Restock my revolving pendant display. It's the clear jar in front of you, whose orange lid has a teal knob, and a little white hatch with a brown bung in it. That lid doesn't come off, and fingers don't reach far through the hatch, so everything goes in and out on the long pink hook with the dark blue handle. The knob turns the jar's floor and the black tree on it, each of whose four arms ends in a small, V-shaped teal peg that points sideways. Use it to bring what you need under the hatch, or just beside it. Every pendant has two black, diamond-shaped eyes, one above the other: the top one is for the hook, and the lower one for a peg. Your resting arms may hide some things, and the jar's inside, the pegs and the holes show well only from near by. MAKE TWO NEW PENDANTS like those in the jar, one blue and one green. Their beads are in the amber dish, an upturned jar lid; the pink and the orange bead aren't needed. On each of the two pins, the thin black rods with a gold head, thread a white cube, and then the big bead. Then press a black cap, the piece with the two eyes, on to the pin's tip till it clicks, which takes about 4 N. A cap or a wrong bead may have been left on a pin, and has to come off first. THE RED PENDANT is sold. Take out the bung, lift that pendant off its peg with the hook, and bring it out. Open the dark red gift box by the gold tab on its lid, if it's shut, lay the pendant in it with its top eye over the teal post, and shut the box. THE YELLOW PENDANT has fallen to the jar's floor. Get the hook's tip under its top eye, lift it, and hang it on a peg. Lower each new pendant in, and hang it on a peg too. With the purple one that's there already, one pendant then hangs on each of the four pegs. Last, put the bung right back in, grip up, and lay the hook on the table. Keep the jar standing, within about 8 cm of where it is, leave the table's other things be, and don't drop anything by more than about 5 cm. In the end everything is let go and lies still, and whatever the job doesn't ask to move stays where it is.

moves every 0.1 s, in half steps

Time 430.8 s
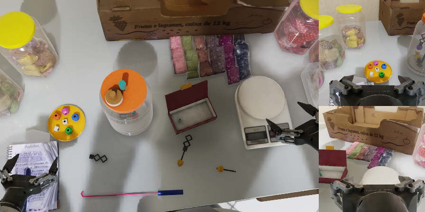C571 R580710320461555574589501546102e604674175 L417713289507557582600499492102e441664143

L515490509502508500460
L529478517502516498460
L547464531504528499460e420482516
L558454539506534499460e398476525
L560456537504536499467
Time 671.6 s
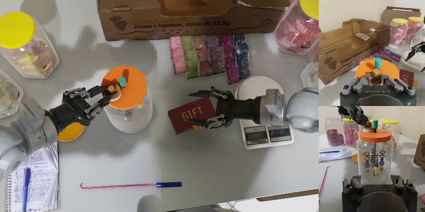C571 R514707320411541518519500598069e647623274 L467687324563548561570500429028e374624203

L502494500
L502494500
L502494502
L502496500
L492488490
L481482480
L464464465500500500540
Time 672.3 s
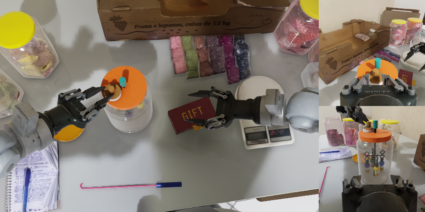C571 R514707320411541518519500598069e647623274 L464685321563548561570500428035e375626197

L453448453500500500540
L444432449502498500530
L442426447502498500511
L466454472e526500448
L489486494e504486489
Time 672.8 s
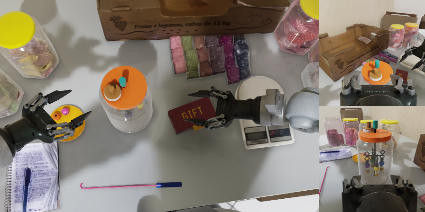C571 R514707320411541518519500598069e647623274 L453671311562547562570501429069e383631176

L503502496
hold
hold
hold
hold
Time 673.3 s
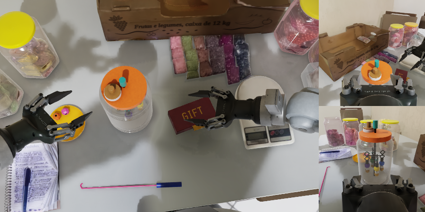C571 R514707320411541518519500598069e647623274 L453671311563547562570500429069e383630176

hold
hold
hold
hold
hold
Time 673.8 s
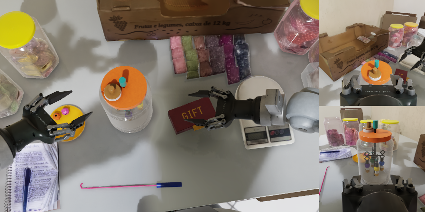C571 R514707320411541518519500598069e647623274 L453671311563547562570500429069e383630176

hold
hold
hold
hold
hold
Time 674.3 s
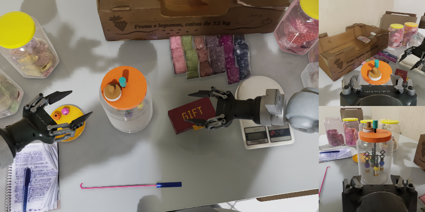C571 R514707320411541518519500598069e647623274 L453671311563547562570500429069e383630176

done
